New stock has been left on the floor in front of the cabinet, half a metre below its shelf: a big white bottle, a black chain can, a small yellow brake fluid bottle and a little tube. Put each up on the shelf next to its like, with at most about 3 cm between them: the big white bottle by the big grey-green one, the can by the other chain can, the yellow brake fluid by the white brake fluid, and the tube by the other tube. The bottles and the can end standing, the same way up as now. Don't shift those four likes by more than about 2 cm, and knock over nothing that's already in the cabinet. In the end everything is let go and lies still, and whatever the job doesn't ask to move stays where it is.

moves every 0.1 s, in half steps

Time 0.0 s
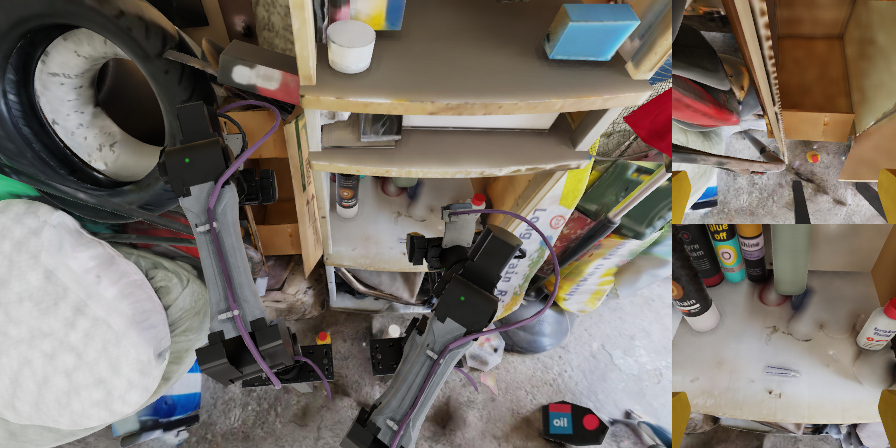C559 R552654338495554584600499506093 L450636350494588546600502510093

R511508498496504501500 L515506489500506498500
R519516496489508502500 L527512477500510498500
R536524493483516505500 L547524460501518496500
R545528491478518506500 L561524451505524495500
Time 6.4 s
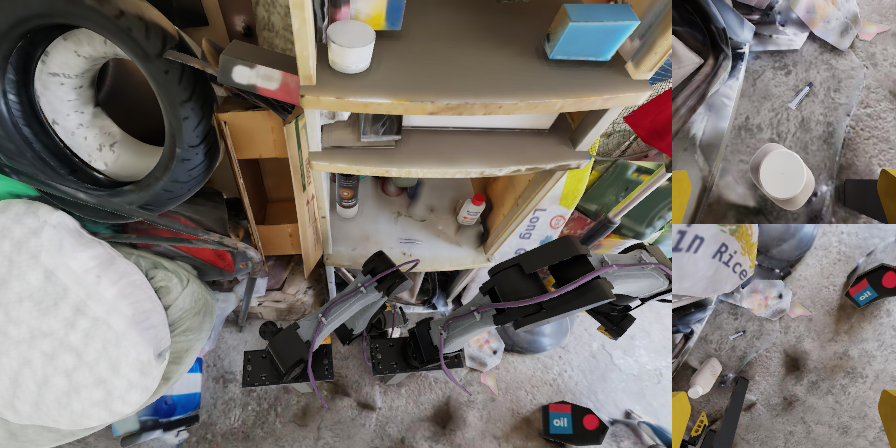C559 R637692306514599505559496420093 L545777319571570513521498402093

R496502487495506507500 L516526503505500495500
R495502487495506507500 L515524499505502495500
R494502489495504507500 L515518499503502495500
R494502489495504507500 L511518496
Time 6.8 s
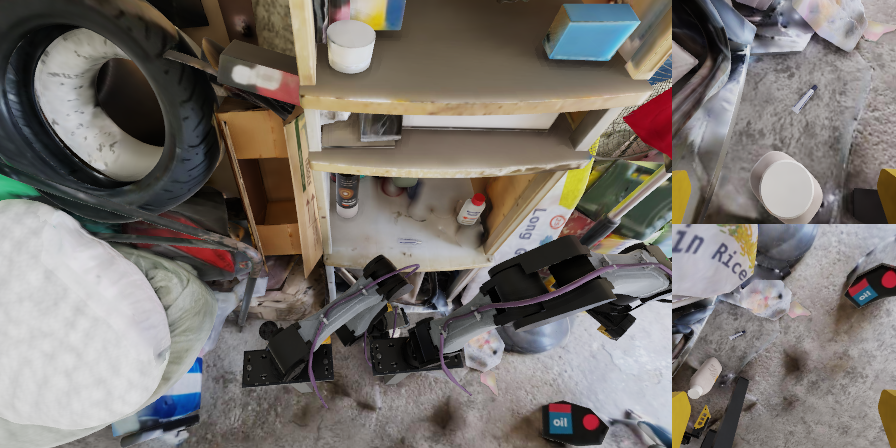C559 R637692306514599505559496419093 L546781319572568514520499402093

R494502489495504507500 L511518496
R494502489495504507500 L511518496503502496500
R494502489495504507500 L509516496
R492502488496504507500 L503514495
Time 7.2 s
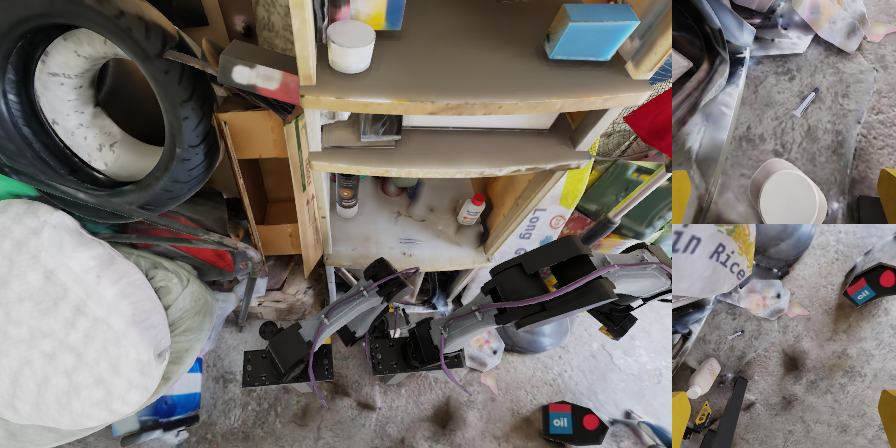C559 R637692306513599504559495419093 L548783320573567515519500402093

R490502490496504507500 L500508492
R491500494497502505500 L499506494
R493500496 L499506494
R494500499 L499506494
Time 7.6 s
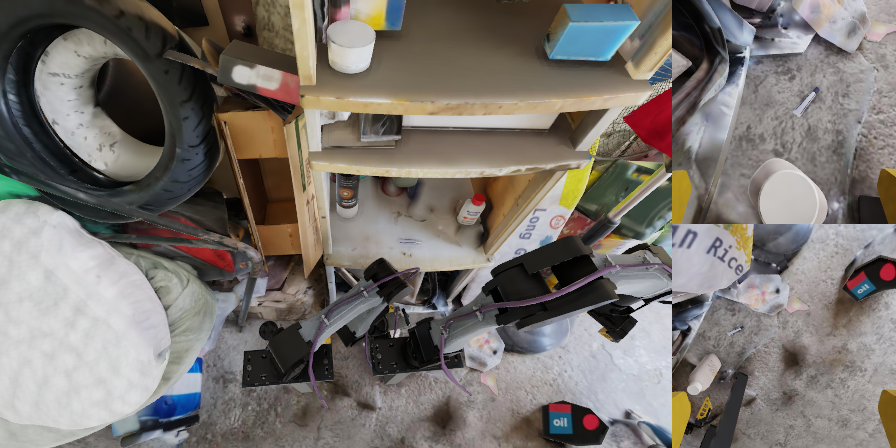C559 R637692305512599503558495419093 L548783320573567515519500402093

R494500499 L499506494
R494502499 L499506494
R494502499 L501504494
R494502499 L505500497
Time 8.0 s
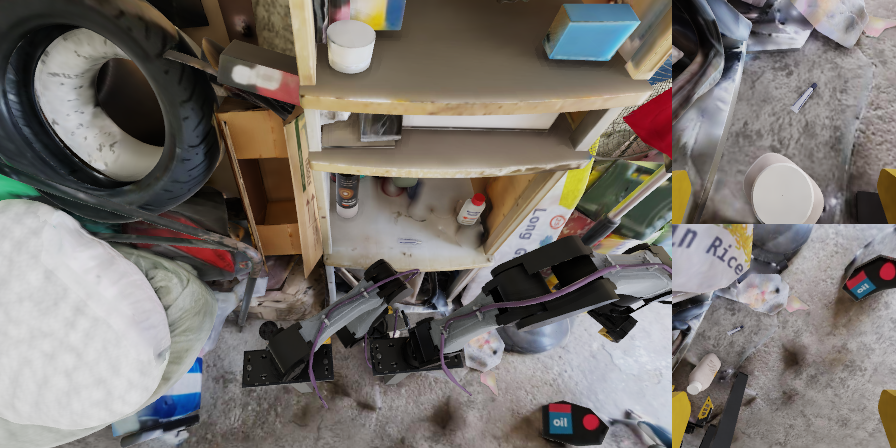C559 R637692305512599502558495419093 L548784319572568514519500402093

R494502499 L506496501
R494502499 L505496503
R494500499 L504496503
R496500499 L504496503
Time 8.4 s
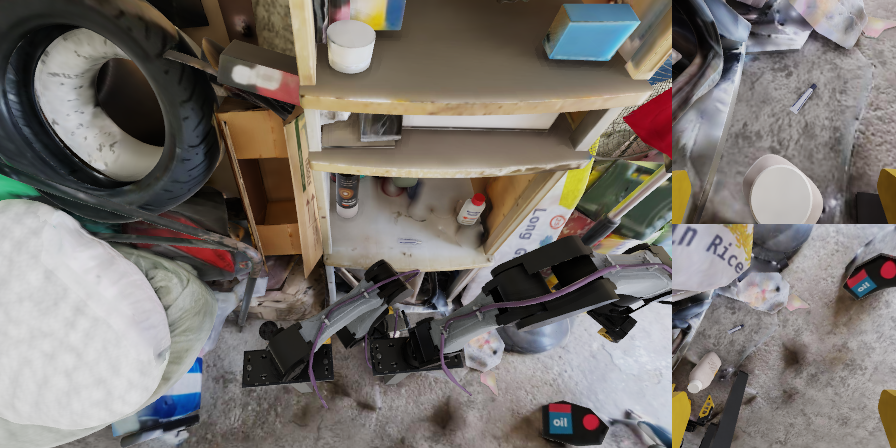C559 R636692305511599502558495419093 L548784319572568514519500402093

L504496503
L504496503
L504496503
L502496502
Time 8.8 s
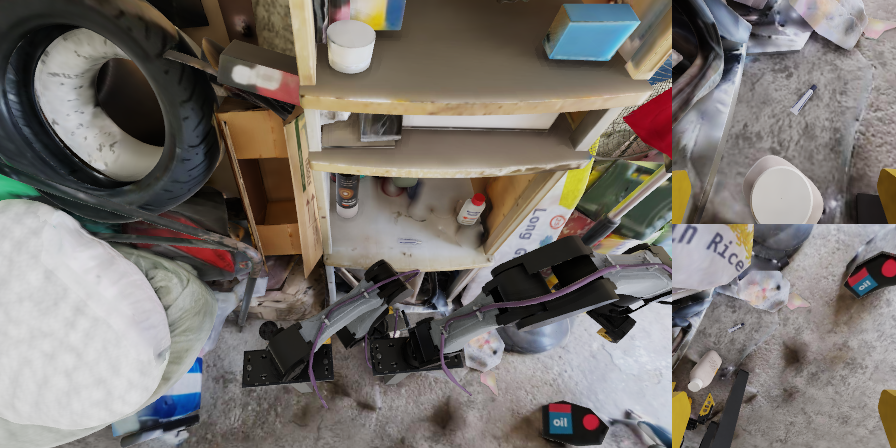C559 R636692305510599502558496419093 L548784319573567514519500402093

hold
hold
hold
hold
L500516500
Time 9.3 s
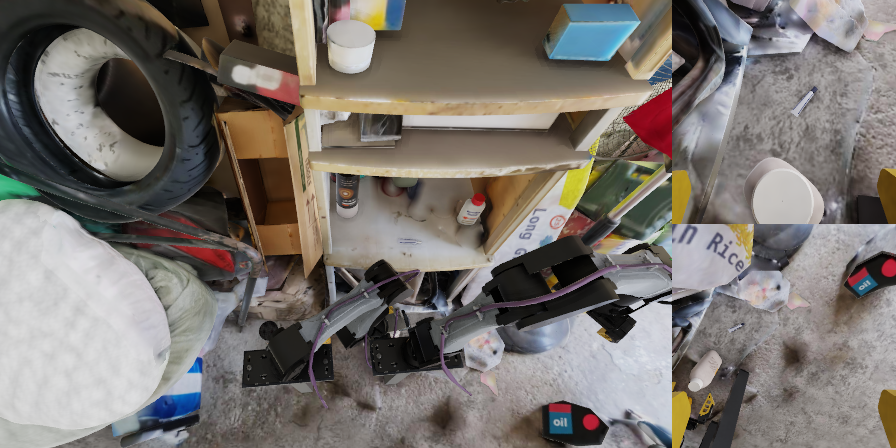C559 R636692305510599502558496419093 L548784319573567514519500402093

L498534498500502502500
L497562495
L491574492497504505500
L489564492497504505500
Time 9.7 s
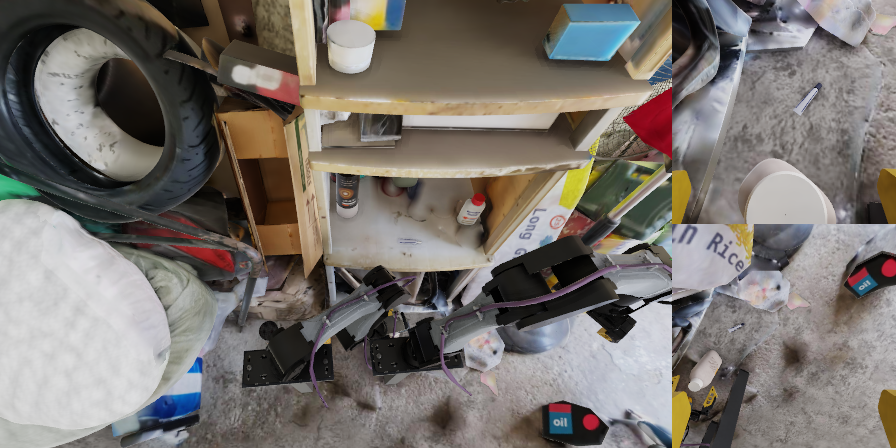C559 R636692305510599502558496419093 L549792320574565515519501402093

L488558489495504507500
L490552490494504509500
L490554490494504509500
L484544487494504509500
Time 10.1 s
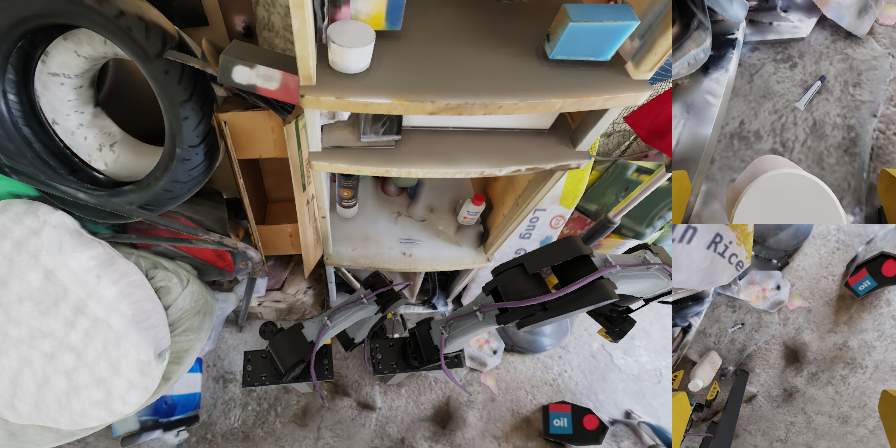C559 R636692305510599502558496419093 L549798320574565515519501402093

L484542487494504509500
L484538487494504509500
L488536489494504509500
L488534489494504509500
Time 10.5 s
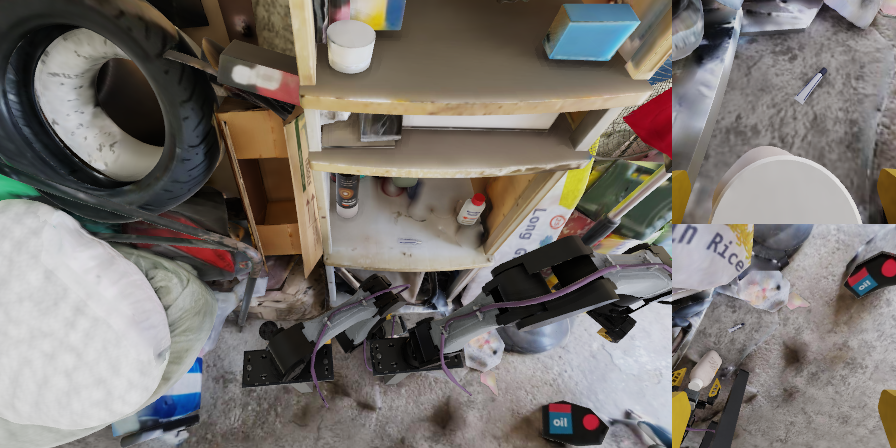C559 R636692305510599502558496419093 L549801320574565515519501402093

L488528489494504509500
L486530489495504507500
L486530489495504507500
L486530489495504507500
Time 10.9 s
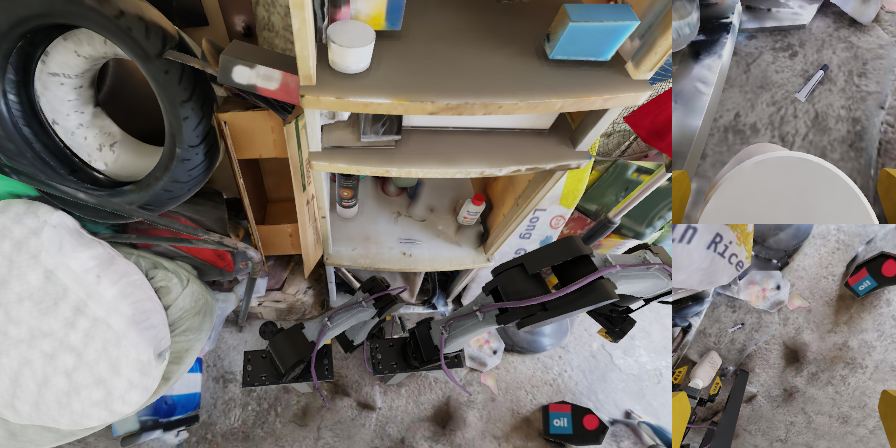C559 R636692305510599502558496419093 L549804320574565515519501402093

L488524487495504507500
L490520488495504507500
L490516490495504507460
L488516489495504507460
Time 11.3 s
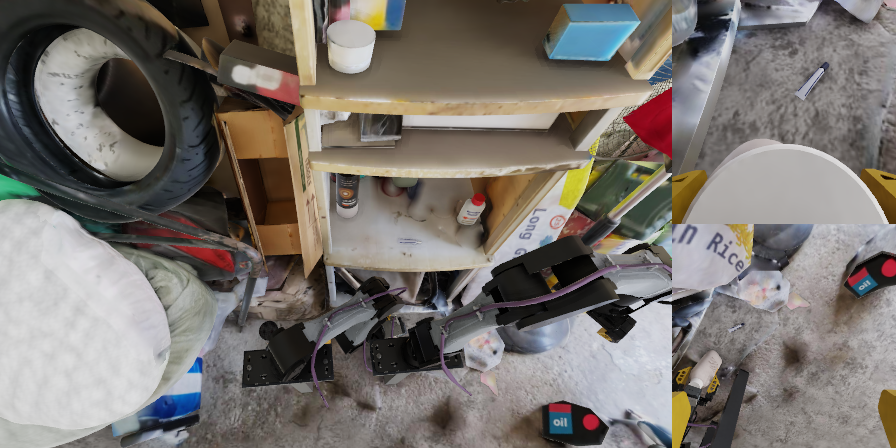C559 R636692305510599502558496419093 L549805320574565515519501402067

L488516489495504507460
L488516489495504507460
L488516489494504509460
L488516489494504509460
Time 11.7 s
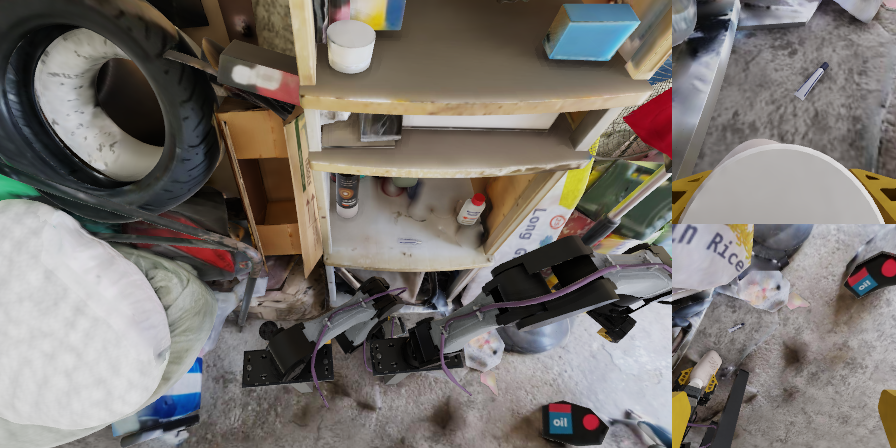C559 R636692305510599502558496419093 L549805320574565515519501402061

L488516489494504509490
L488516489494504509490
L488516489494504509490
L488516487494504509490
L488516487495504507490
L490514488495504507490
L490514490495504507490
L490514488495504507490
L490514488495504507490
L490514488495504507490
L490514488495504507490
L490514488495504507490
L490514488495504507490
L490514490495504507490
L500494498500502502490
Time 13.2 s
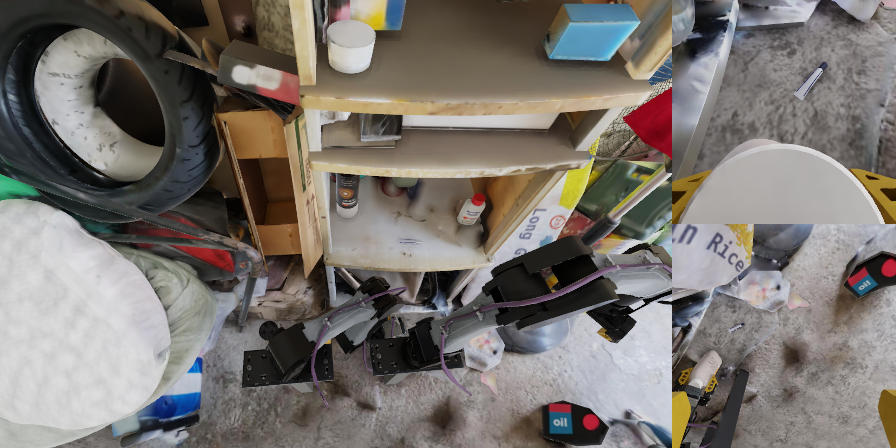C559 R636692305510599502558496419093 L549805319574565515518501402061

L511474504502502498490
L529438518508502489490
L544406533512500482490
L559368542518500473490
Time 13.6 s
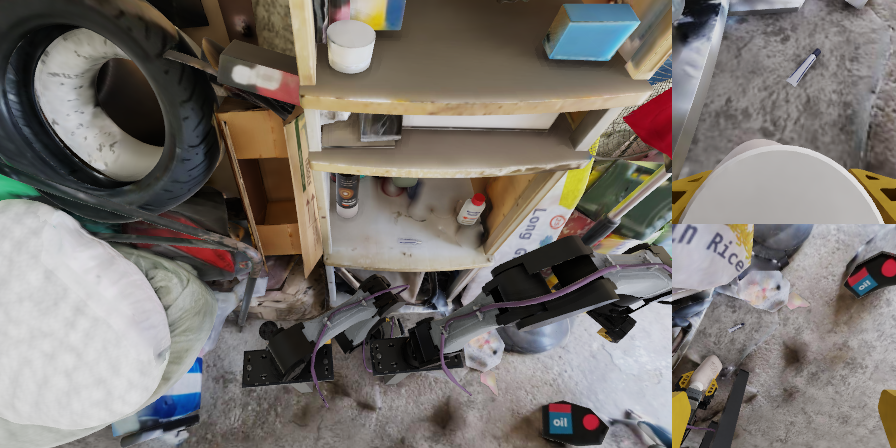C559 R636692305510599502558496419093 L546804317570570512517499402061

L575370552523500466490
L586380558526500462490
L586398558526500460490
L586368558529500459490
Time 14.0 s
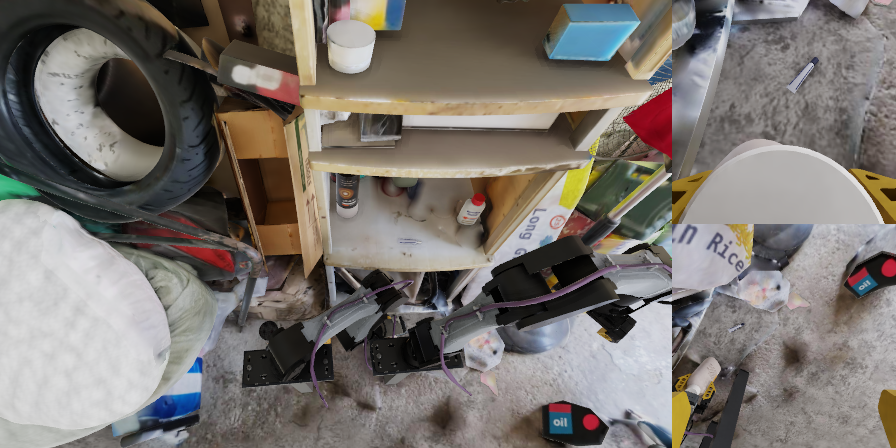C559 R636692305510599502558496419093 L547799318570570511517499402061

L581372555527500458490
L580376557527500458490
L584390558529500457490
L569356540524502462490
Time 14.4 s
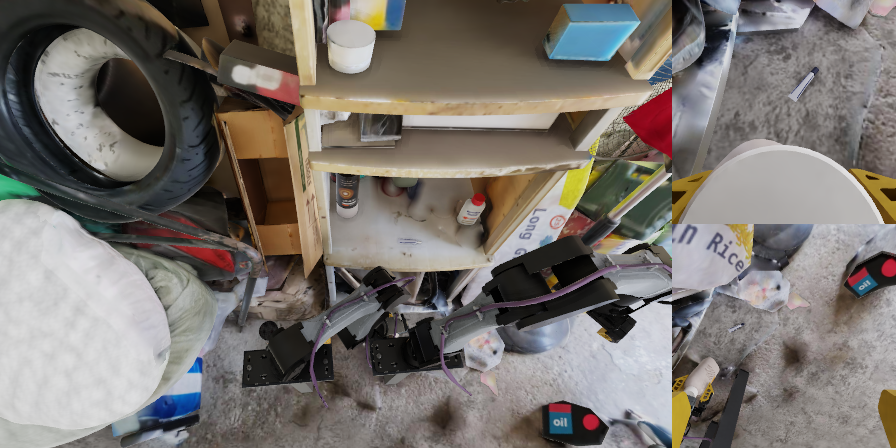C559 R636692305510599502558496419093 L548795319571570512517499402061

L564360537524502464490
L567368542524502462490
L572350539524502462490
L568364536524502464490
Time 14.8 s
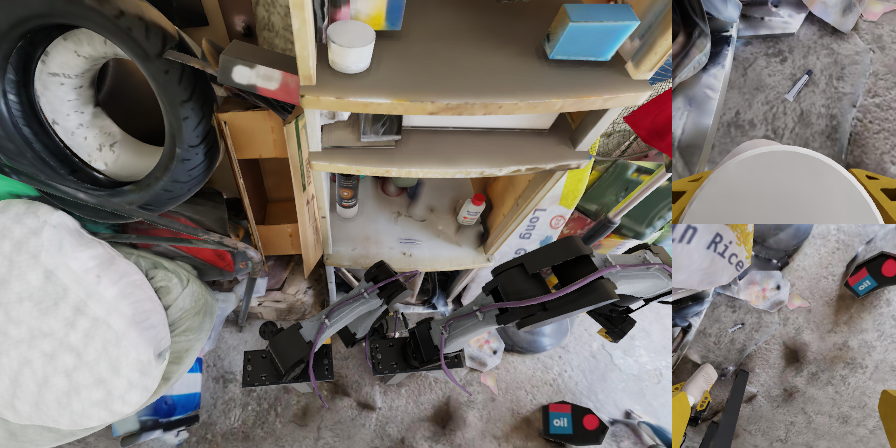C559 R636692305510599502558496419093 L546787317569572511517498402061

L568372538524502464490
L567354542526502460490
L563366541524502462490
L564376539524502462490
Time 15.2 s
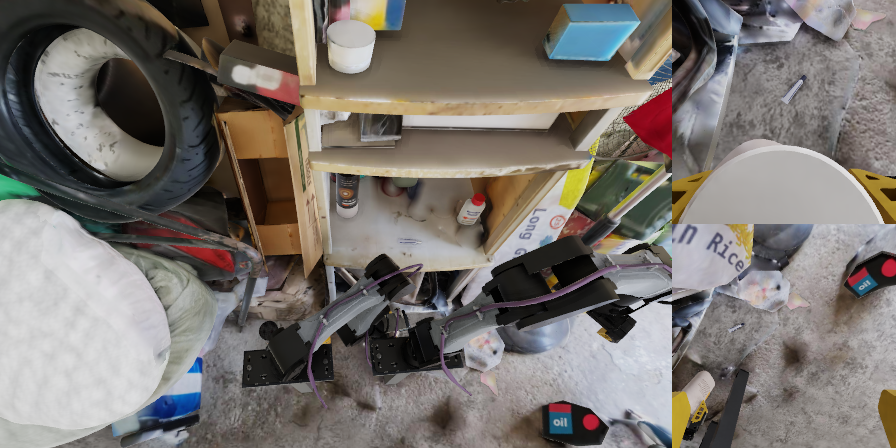C559 R636692305510599502558496419093 L546779317569572510517497402061

L565354544526502460490
L559366540524502462490
L549334540524502464490
L558358544524502462490
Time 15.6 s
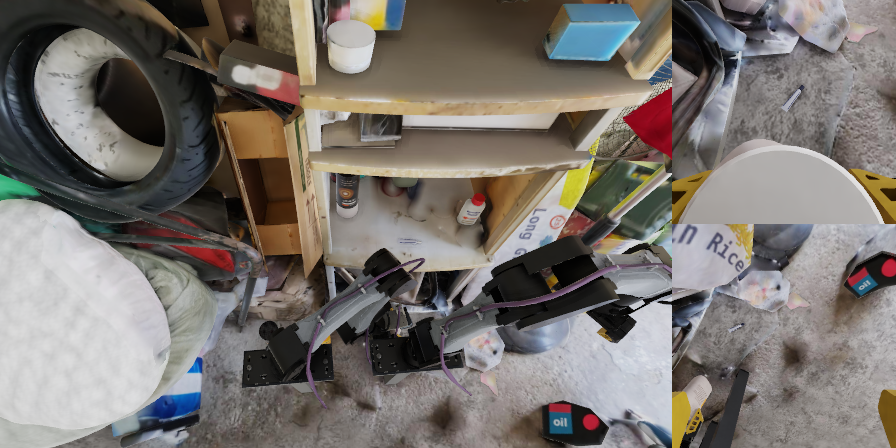C559 R636692305510599502558496419093 L546769317570571510517498401061

L544338544523500466490
L545368542521500467490
L531350537518498471490
L527336538515494475490
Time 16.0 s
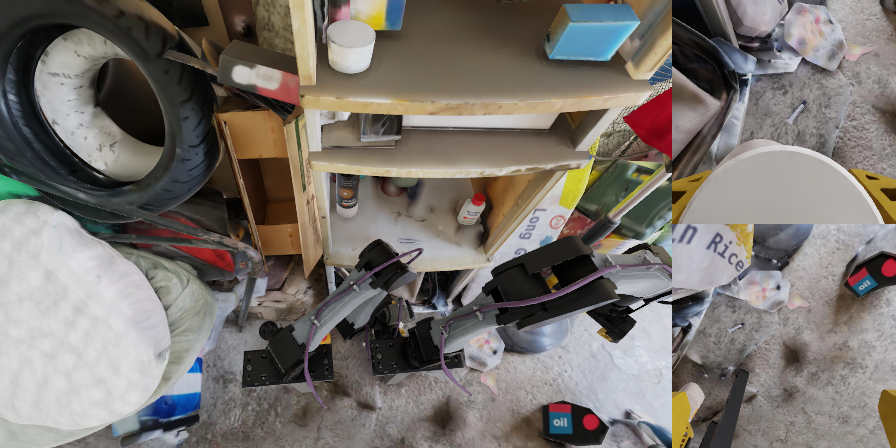C559 R636692305510599502558496419093 L546758318571569512518499402061

L526356534515496475490
L527348538517492475490
L521350539515490476490
L507336538513484478490
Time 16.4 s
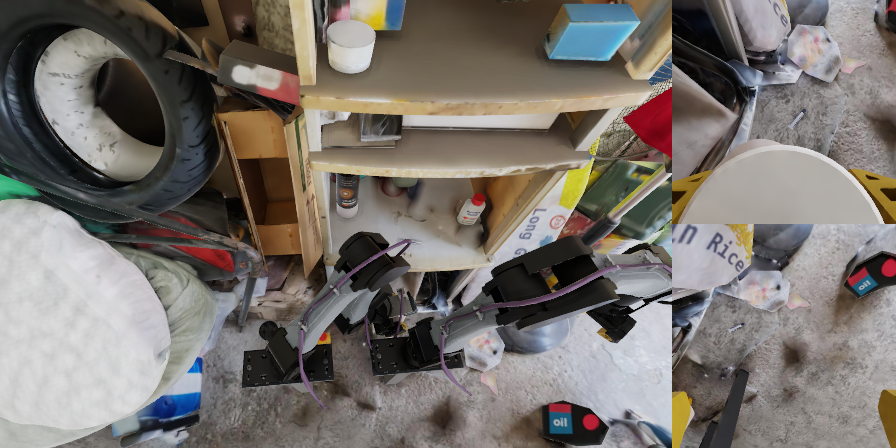C559 R636692305510599502558496419093 L544740319571569514520499402061

L502332543513480478490
L502342549513476478490
L496352548510472482490
L494354542509470484490
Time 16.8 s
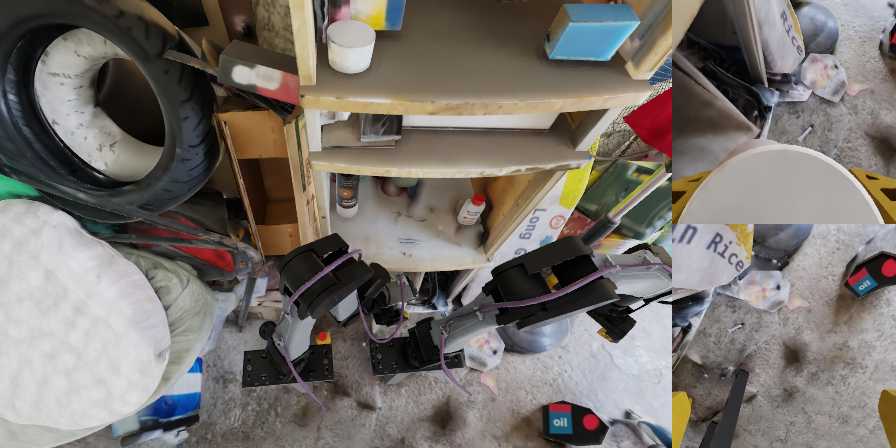C559 R636692305510599502558496419093 L542721322572566520526501403061

L495354538507468483490
L501346537508466481490
L509338538508464479490
L518322544509458477490
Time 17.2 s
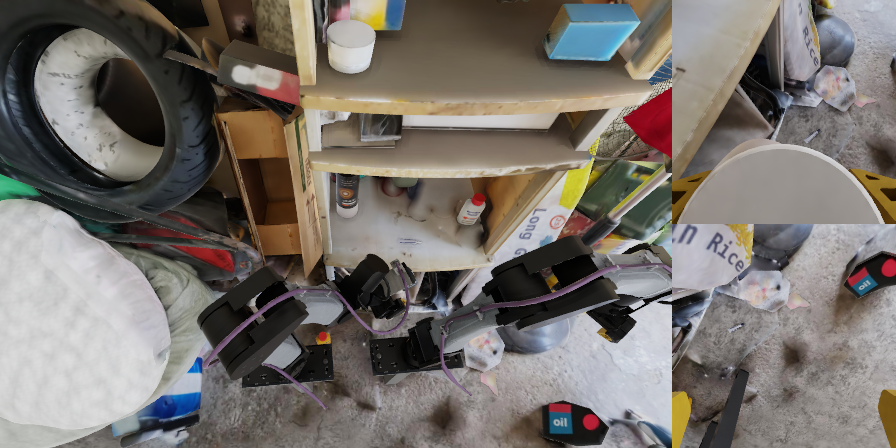C559 R636692305510599502558496419093 L537703323568567530540500408061

L528348542513468474490
L530334545514464472490
L530322553514456470490
L531340549516462471490
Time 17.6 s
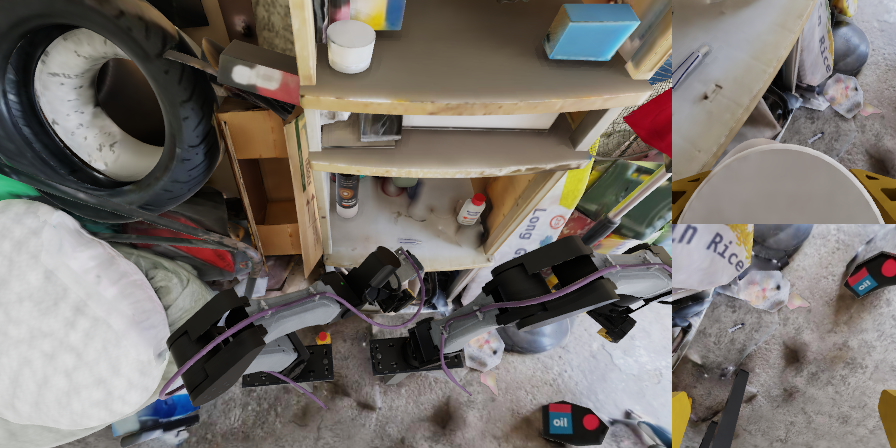C559 R636692305510599502558496419093 L538690325562569537551500414061

L533356549521470465490
L532338553522464462490
L529356549519468465490
L538356546524476462490
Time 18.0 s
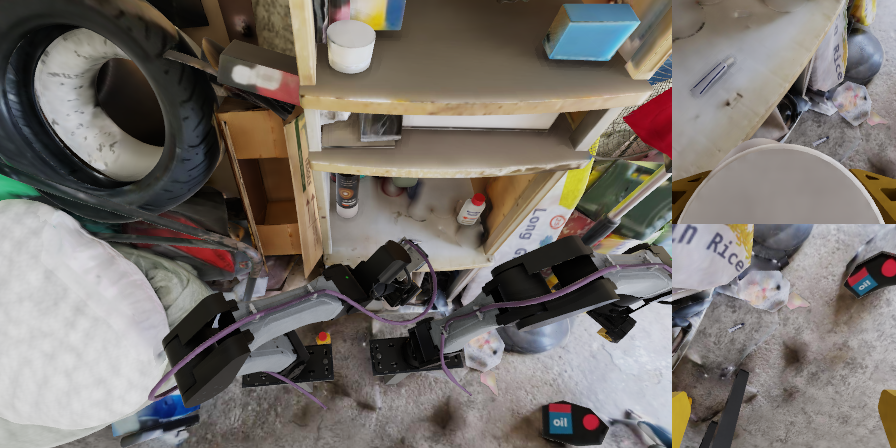C559 R636692305510599502558496419093 L538684327557570542560500420061

L538368544527482458490
L543356560524470462490
L546358558524472462490
L548358556527476458490
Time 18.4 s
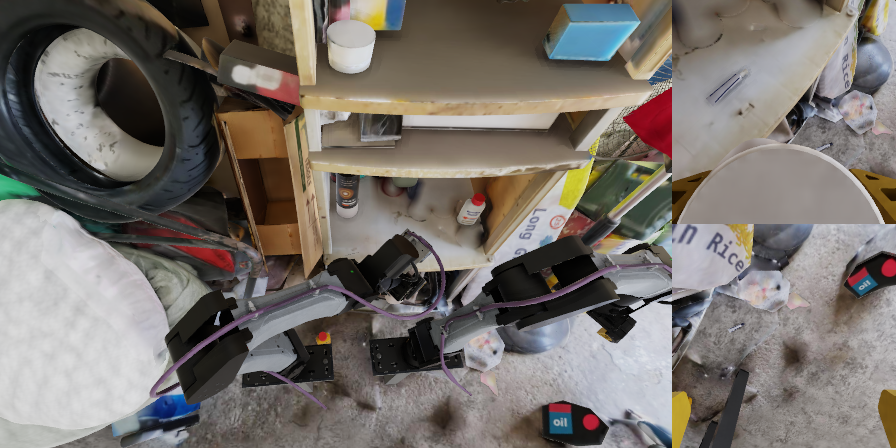C559 R636692305510599502558496419093 L539679329554570547565500424061

L553350570527468458490
L545368560524470462490
L546370556526474460490
L547364569529468459490
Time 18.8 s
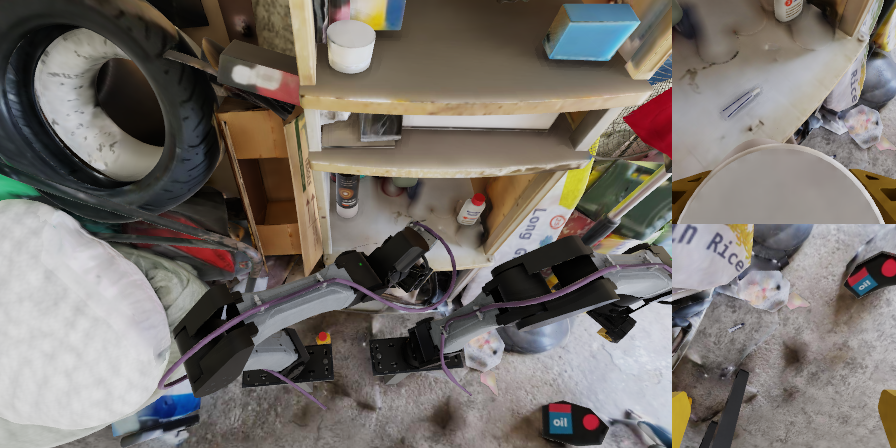C559 R636692305510599502558496419093 L541675333550570551571501429061

L542376564526472460490
L555362584529464459490
L547366571529470459490
L541372561529474459490
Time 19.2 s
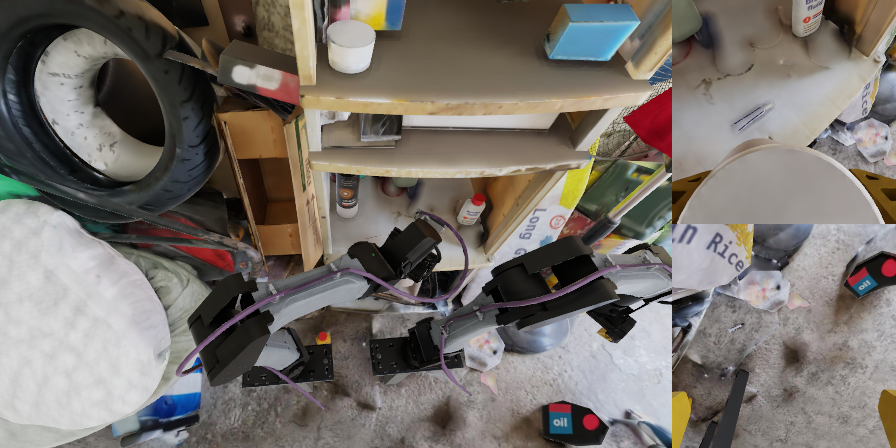C559 R636692305510599502558496419093 L544672338546569556576502435061

L536376556529476459490
L541378580528466461490
L542378576528468461490
L548376595529460459490
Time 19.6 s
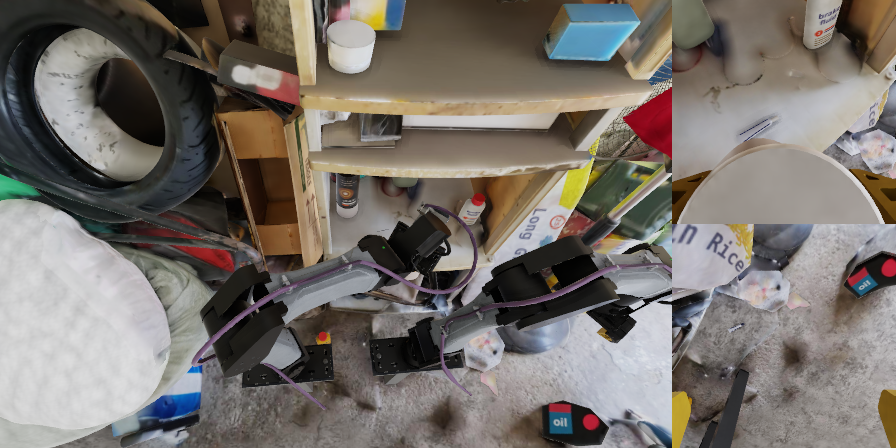C559 R636692305510599502558496419093 L546671342542569559580503440061

L537378579529466459490
L537378581531466459490
L532384596531460459490
L527386589530464461490
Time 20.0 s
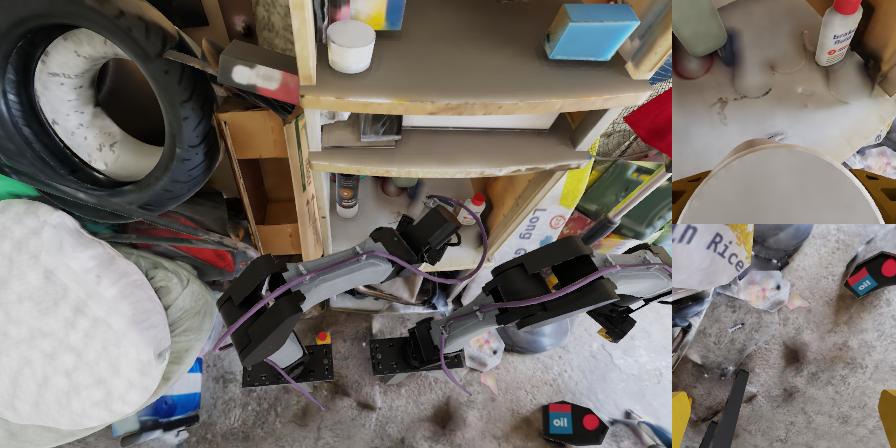C559 R636692305510599502558496419093 L550671348536568564586502448061

L530388606532458462490
L527388607534458462490
L526386595534464462490
L524388603534462462490
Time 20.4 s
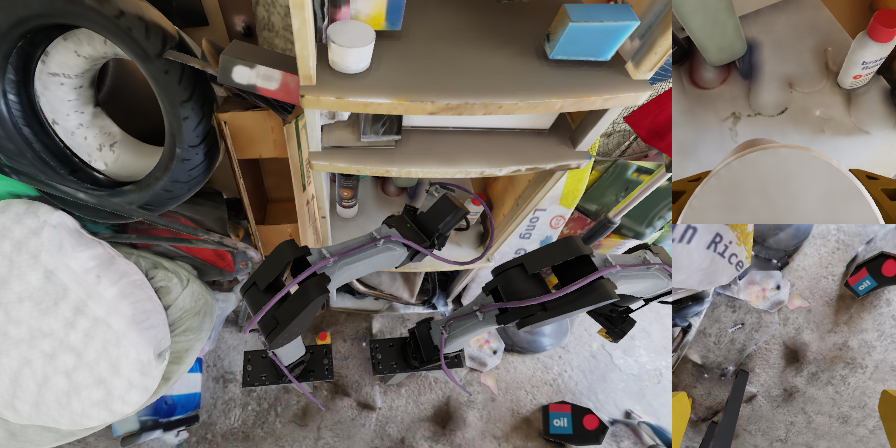C559 R636692305510599502558496419093 L551671356529568567590504457061

L520386584534468462490
L528384604534464462490
L522386586534470464490
L524386603536464464490
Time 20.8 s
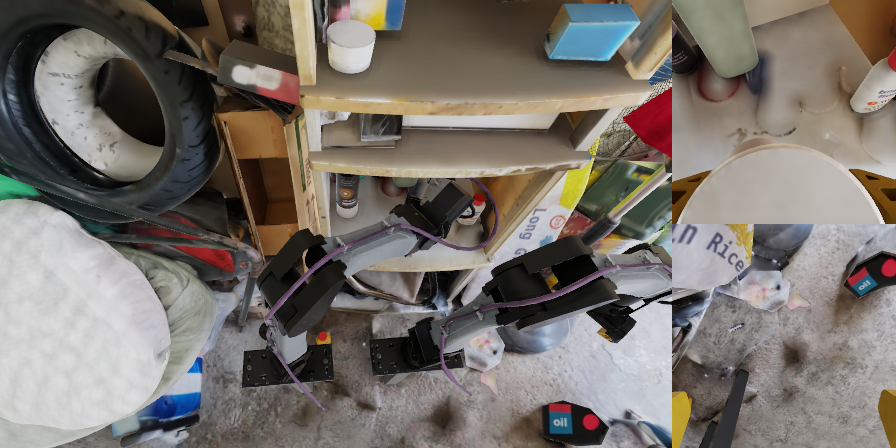C559 R636692305510599502558496419093 L553672365524567570594503465061

L520390614535462466490
L518390602535466466490
L513392607535466468490
L509392610535464470490
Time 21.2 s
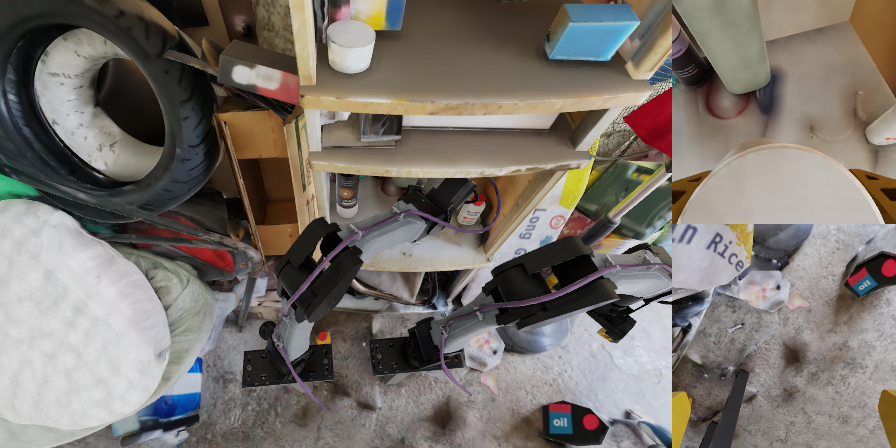C559 R636692305510599502558496419093 L554672373519566573596503472061

L513388598535468468490
L507394606535468470490
L500400610532466472490
L503402617532466472490
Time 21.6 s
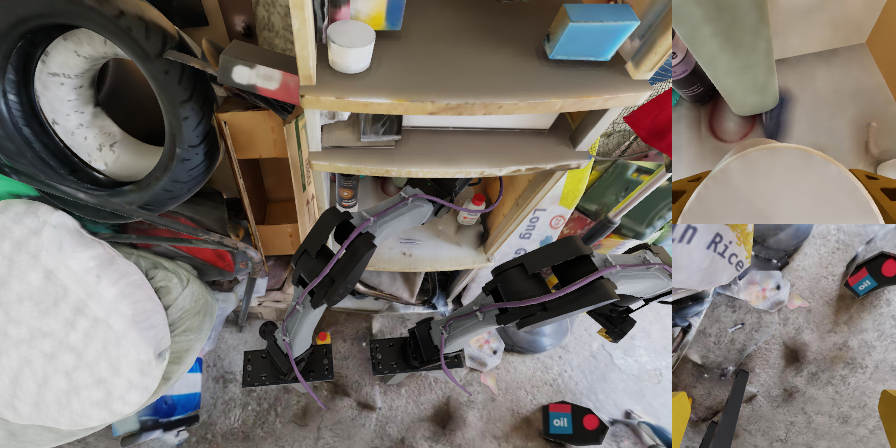C559 R636692305510599502558496419093 L556672385513566574598502481061

L498404624530468471490
L492404623525472474490
L495400597525476474490
L502408584530480473490
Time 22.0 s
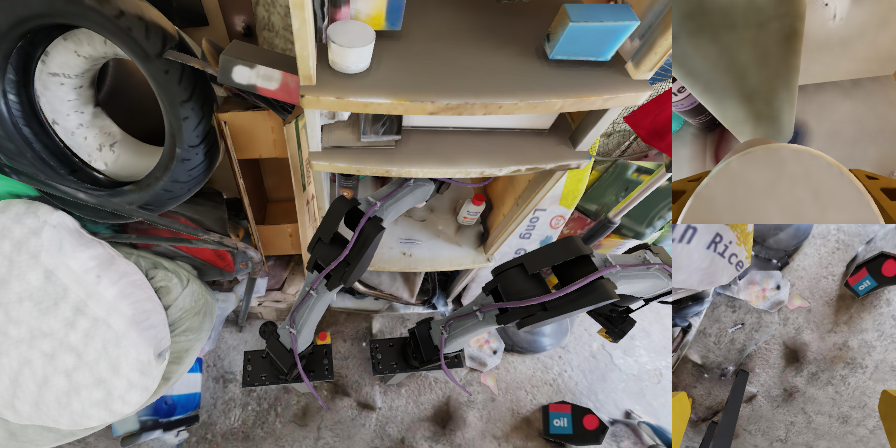C559 R636692305510599502558496419093 L554673399507566574599502489061

L507420569532484472490
L514430562532488472490
L520434555534488472490
L516426552534488472490
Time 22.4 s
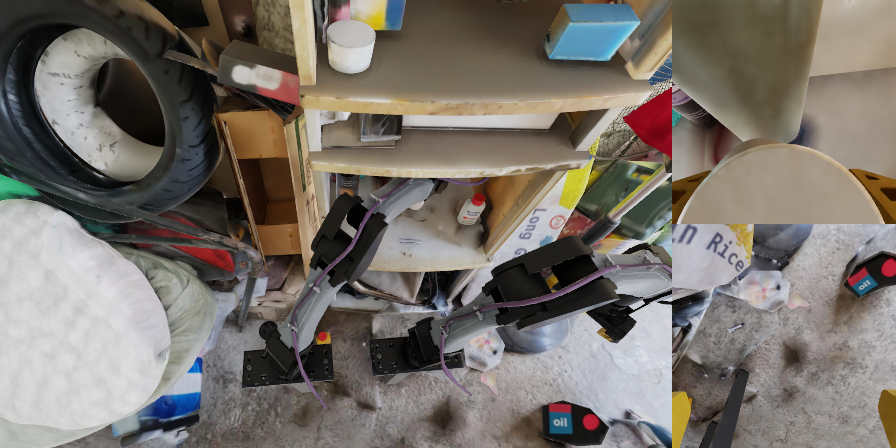C559 R636692305510599502558496419093 L554679400506569572599503490061

L512422551534488472490
L509430545531488476490
L509444538526490481490
L506462532522490484490
